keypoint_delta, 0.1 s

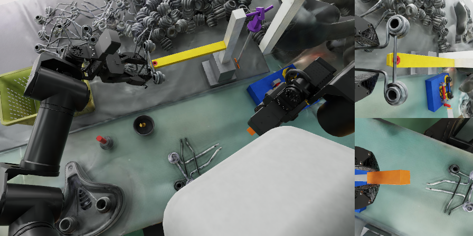R 258 679 199, -2 100 -2, -65 1 76, 22. L -99 706 379, 71 65 27, 33 3 -94, 49. Camera 894, 0 96 29, 100 0 0

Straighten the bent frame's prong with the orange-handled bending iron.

R512505477497500520525500487 L512500502485499539513501460
